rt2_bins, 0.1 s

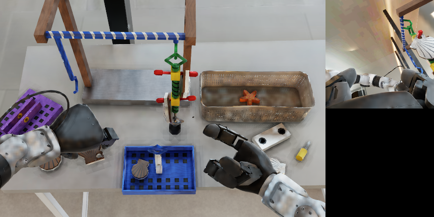R 292 -61 153, 3 68 74, 89 31 -33, 67, tips -25 58 126, -24 136 118, -53 60 57. L 328 187 38, 22 9 -97, 39 -92 1, 47, tips 4 54 129, 5 110 133, 42 40 58. Camera -3 -1 702, 55 5 -83, 6 -100 -2

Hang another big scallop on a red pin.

0 129 129 127 123 127 124 48 128 128 128 128 129 128 128 128 128 127 121 133 122 129 126 255 128 128 128 128 128 128 128 128 128
